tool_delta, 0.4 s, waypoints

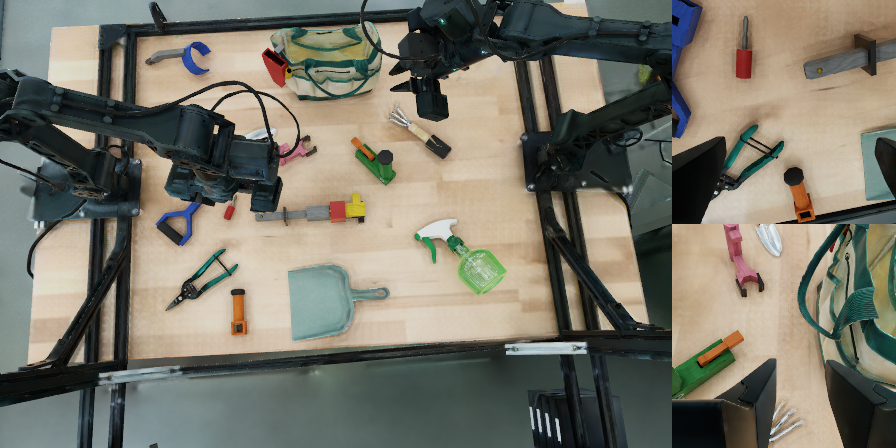R 106 812 446, -67 74 3, -8 -11 99, 26. L -186 847 221, 4 98 -18, 98 -7 -17, 79. Camera 986, 0 98 22, 100 1 0

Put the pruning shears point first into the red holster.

R500500500500500500501 L436477570523488573501
